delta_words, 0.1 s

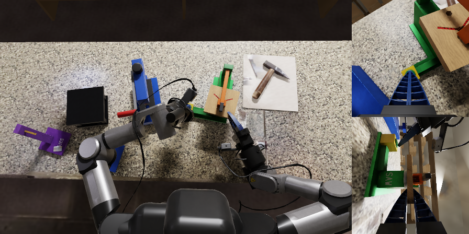R 193 974 295, -43 0 90, 0 -100 0, 14. L 13 1008 347, 36 81 46, 79 0 -61, 0. Camera 1083, -4 96 28, 100 4 0

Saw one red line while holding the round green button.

R right 2 down 1 away 3 tipaway 0 close 14 L left 1 down 5 near 3 tipnear 1
